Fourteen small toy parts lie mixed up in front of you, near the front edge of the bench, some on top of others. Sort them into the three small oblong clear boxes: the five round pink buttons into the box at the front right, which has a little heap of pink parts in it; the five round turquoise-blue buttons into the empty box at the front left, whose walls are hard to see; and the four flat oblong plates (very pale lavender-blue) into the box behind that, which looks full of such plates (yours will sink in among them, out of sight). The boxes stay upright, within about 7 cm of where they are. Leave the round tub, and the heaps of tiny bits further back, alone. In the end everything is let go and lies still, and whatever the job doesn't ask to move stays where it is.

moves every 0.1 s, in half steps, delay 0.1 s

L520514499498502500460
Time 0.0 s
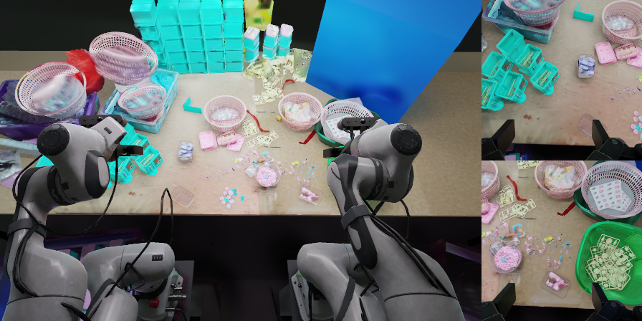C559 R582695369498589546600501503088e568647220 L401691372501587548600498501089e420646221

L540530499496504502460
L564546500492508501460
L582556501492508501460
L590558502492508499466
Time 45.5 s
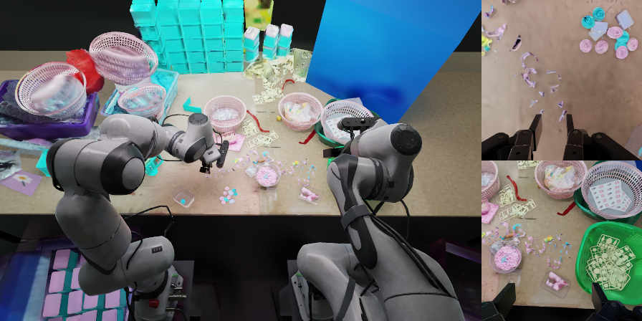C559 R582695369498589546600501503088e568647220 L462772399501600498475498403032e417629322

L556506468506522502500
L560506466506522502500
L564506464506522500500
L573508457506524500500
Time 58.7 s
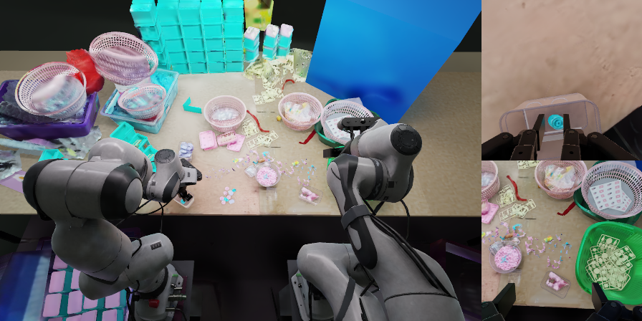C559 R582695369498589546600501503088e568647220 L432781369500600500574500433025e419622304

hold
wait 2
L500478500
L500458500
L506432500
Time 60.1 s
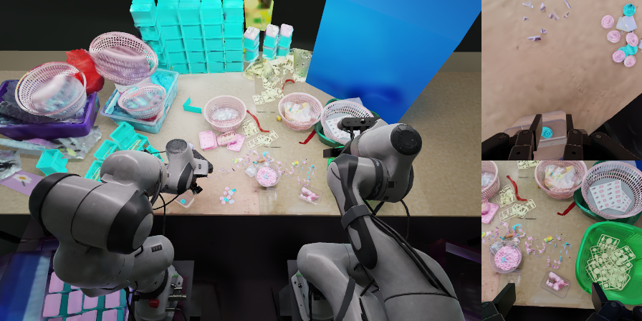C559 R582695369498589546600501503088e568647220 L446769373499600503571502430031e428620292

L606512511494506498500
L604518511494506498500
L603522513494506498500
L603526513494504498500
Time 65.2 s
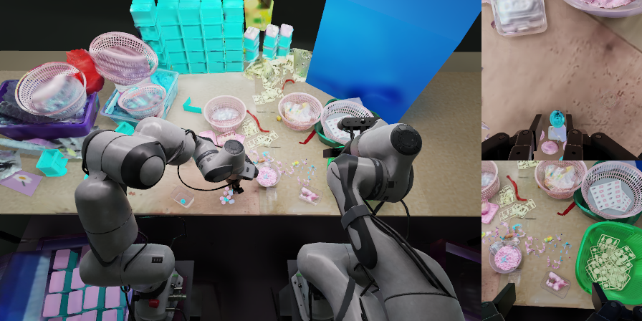C559 R582695369498589546600501503088e568647220 L489786381497600500553501415031e427635331

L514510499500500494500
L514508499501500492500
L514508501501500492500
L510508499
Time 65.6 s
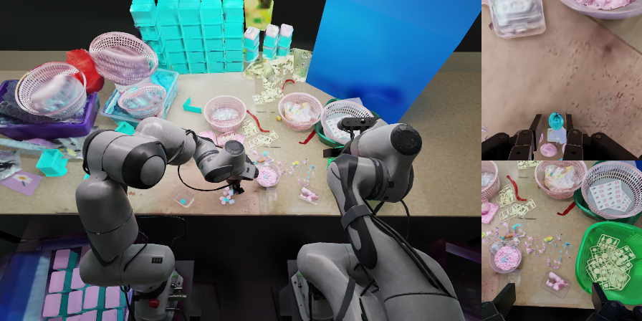C559 R582695369498589546600501503088e568647220 L489786381498600500553501415031e427636332

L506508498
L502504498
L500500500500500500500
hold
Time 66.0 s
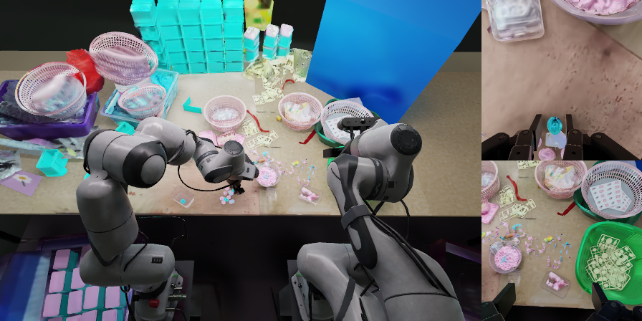C559 R582695369498589546600501503088e568647220 L490787381500600500553500415031e427636332

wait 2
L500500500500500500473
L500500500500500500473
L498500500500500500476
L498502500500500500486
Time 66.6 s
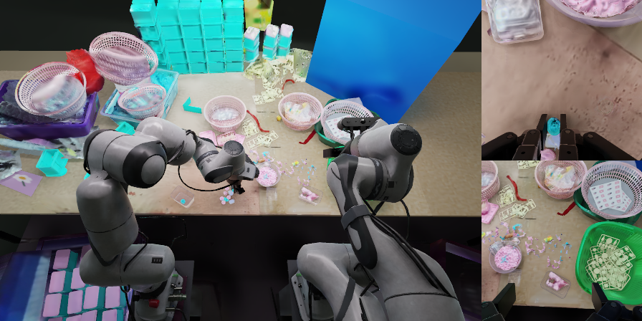C559 R582695369498589546600501503088e568647220 L491787381500600501553500415017e427636332

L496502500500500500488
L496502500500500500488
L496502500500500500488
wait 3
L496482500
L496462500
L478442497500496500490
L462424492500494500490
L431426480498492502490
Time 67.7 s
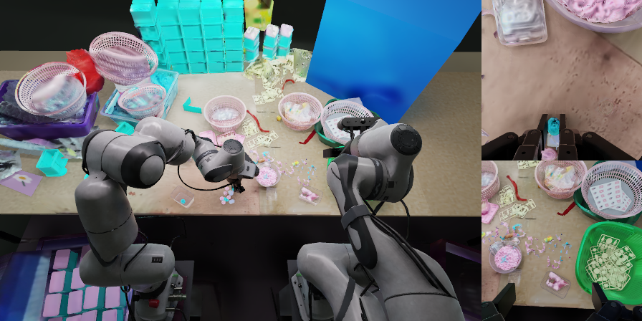C559 R582695369498589546600501503088e568647220 L491785382501600501555500416016e426635330

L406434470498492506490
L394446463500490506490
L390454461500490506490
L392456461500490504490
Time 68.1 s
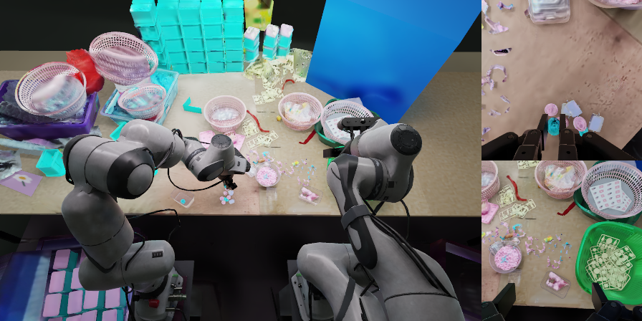C559 R582695369498589546600501503088e568647220 L480777381502600500560499420016e423629321

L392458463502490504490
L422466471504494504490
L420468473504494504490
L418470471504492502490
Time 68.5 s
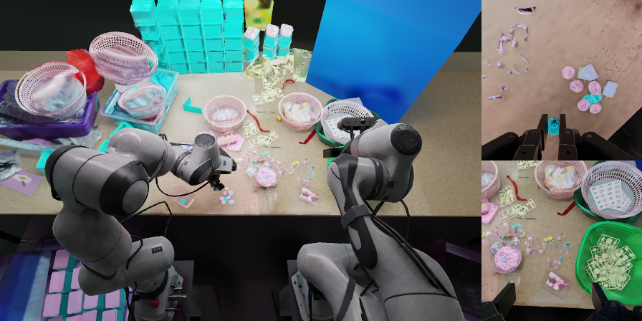C559 R582695369498589546600501503088e568647220 L468774378501600498565498424016e422624311

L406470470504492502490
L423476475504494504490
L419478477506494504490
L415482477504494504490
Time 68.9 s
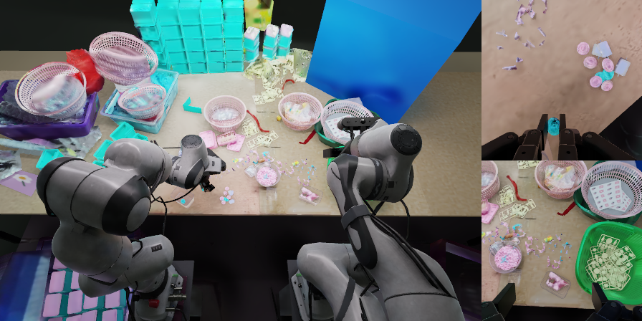C559 R582695369498589546600501503088e568647220 L457771375502600498569498428016e425621301

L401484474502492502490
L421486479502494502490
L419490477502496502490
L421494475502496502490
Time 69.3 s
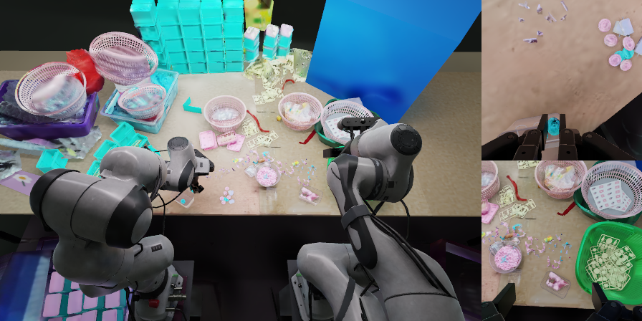C559 R582695369498589546600501503088e568647220 L445770373501600499573499432016e427620294

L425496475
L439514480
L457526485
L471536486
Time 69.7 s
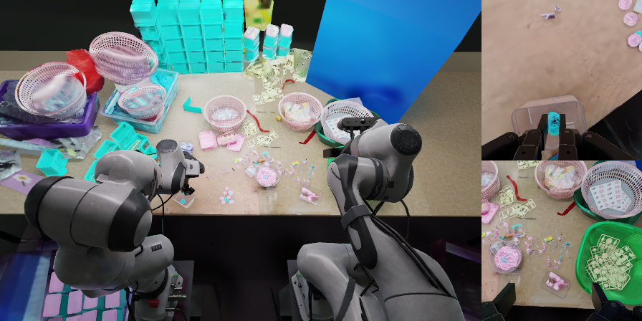C559 R582695369498589546600501503088e568647220 L435771371500600500575500434016e427620292

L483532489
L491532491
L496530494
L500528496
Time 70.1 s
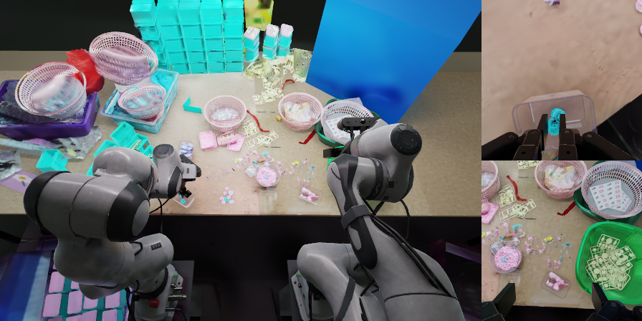C559 R582695369498589546600501503088e568647220 L432775370500600500574500433016e425620296

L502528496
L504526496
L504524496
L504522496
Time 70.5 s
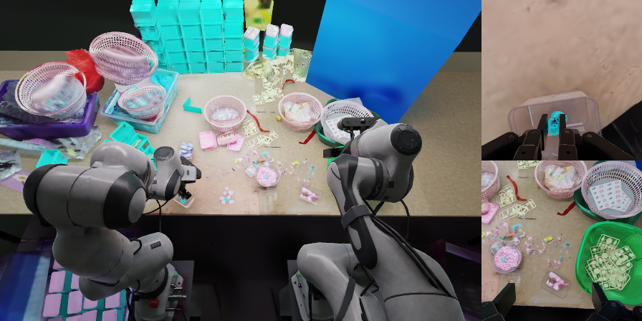C559 R582695369498589546600501503088e568647220 L432778370499600500574501433016e422621301

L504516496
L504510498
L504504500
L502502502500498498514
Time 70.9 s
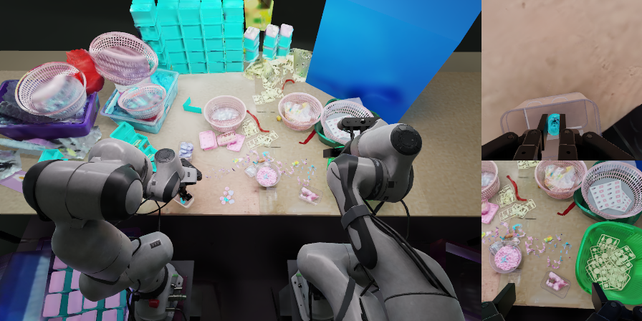C559 R582695369498589546600501503088e568647220 L432781369500600500574500433016e419621304

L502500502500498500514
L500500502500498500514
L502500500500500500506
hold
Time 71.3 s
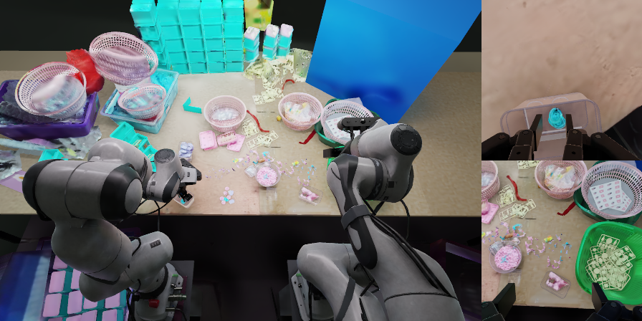C559 R582695369498589546600501503088e568647220 L432781369500600500574500433030e419621304

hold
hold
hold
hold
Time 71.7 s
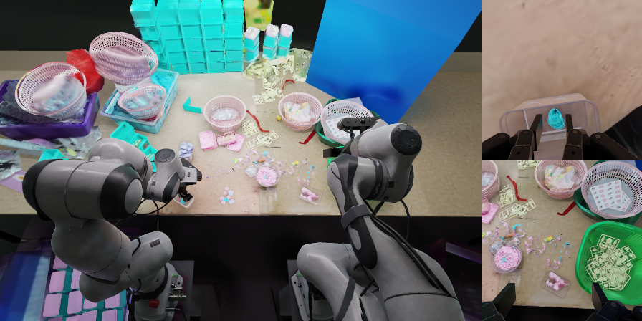C559 R582695369498589546600501503088e568647220 L432781369500600500574500433030e419621304

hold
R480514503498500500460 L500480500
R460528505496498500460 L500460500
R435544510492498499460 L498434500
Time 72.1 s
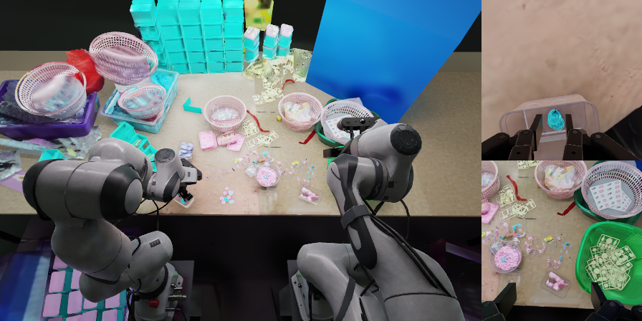C559 R582695369498589546600501503082e568646220 L433781370501600500575499434030e420621303

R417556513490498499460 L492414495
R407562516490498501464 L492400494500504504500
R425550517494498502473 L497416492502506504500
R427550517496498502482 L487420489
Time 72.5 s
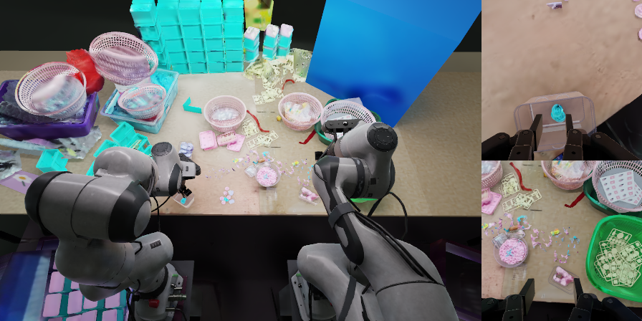C559 R572702370499591541600499505045e568644223 L432772371501600500576499435030e426620293

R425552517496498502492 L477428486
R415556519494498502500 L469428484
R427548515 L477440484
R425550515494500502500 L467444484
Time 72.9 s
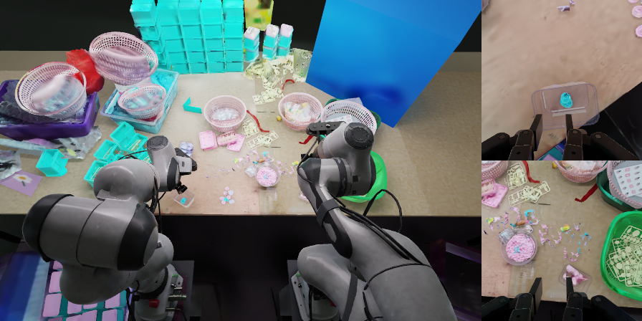C559 R562709371499593537600499506032e570639227 L428763371499600500575501434030e431620281

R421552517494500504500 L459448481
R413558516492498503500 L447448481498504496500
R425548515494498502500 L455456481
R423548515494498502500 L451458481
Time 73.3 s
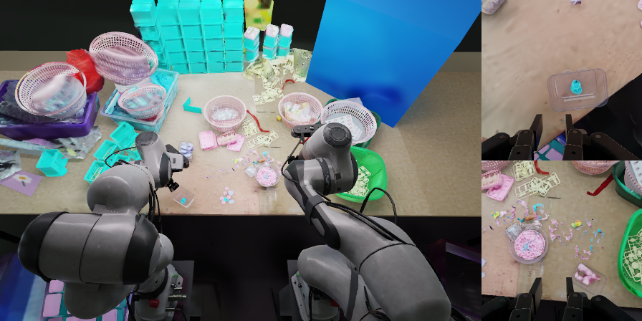C559 R552716373499594533600499508032e570634234 L421757371498600501575502434030e433620275

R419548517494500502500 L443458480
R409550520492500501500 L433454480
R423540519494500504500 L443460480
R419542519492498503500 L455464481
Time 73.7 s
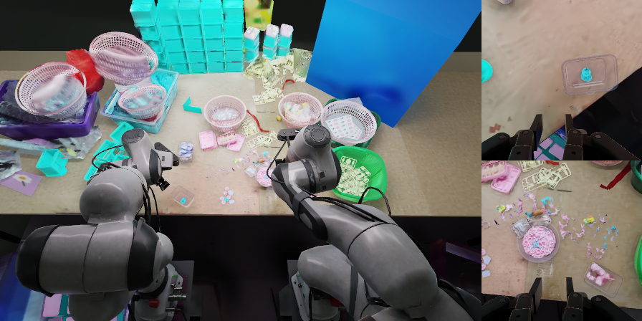C559 R543723374499596529600498509032e569629242 L412752370499600501576501435030e433621271

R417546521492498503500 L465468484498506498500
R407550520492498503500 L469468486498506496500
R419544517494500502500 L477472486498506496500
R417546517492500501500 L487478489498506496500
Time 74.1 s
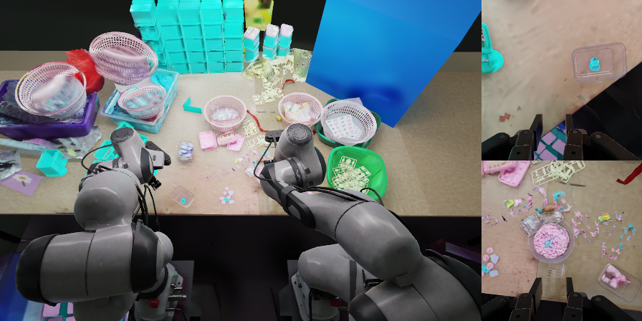C559 R533729375499597525599498511032e567624252 L406749369499600501576502435030e434622269

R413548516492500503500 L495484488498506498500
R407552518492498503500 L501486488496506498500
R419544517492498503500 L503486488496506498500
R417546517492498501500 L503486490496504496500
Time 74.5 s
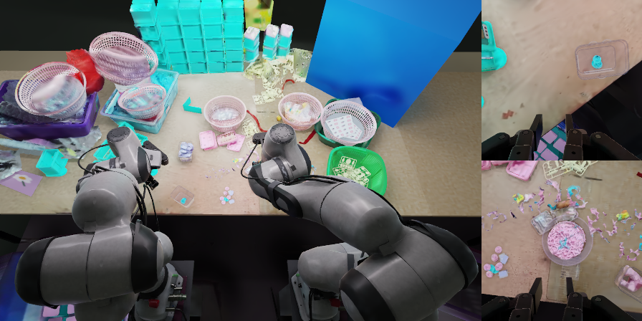C559 R523736377499598521599498512032e564621263 L405748369499600501576502435030e434622268

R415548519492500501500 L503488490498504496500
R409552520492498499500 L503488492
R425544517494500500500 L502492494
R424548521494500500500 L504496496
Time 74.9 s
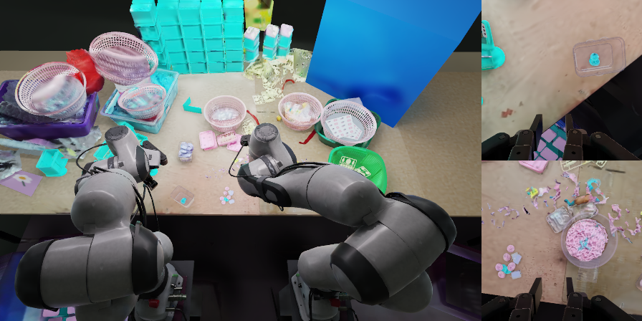C559 R512743377499599516599499513032e561619275 L404747368499600500575500434030e434622268

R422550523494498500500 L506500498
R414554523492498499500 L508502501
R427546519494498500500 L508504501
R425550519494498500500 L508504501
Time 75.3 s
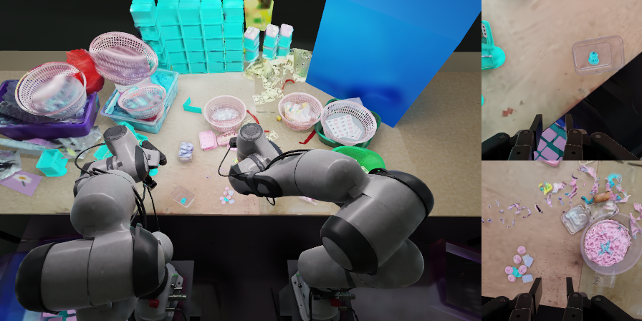C559 R504748379499599512599499515032e559619286 L404746367500600500574500433030e435622267

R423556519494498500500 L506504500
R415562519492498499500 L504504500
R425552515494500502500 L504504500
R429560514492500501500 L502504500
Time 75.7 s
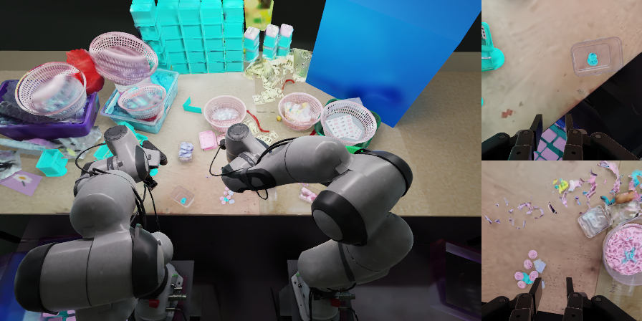C559 R494756381500600508599499516032e556622301 L405746368500600500574500433030e435622266

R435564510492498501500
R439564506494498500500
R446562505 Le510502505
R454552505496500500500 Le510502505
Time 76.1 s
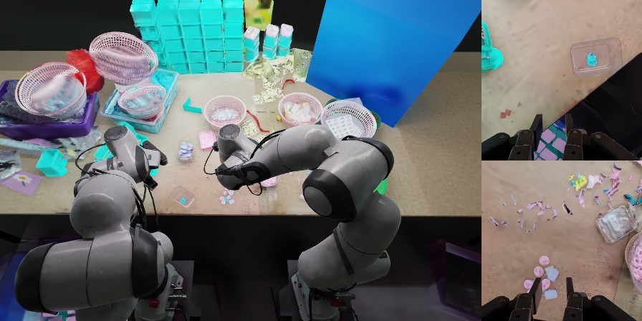C559 R488763382500600504599500517032e554626312 L405747367500600500574500433030e435622266

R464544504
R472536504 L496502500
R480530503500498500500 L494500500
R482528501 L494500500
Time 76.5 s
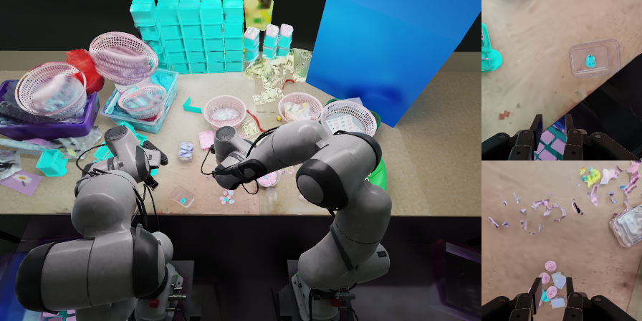C559 R484770383500600500599500517032e552630320 L406747367501600500575499433030e435622266

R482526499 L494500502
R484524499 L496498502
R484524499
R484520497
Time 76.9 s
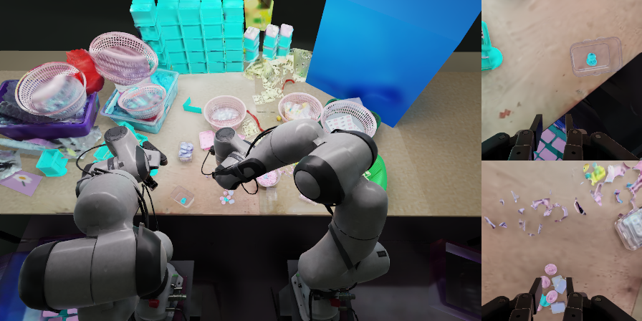C559 R483774383500600499598500518032e552632323 L405747367501600500574499433030e436622267

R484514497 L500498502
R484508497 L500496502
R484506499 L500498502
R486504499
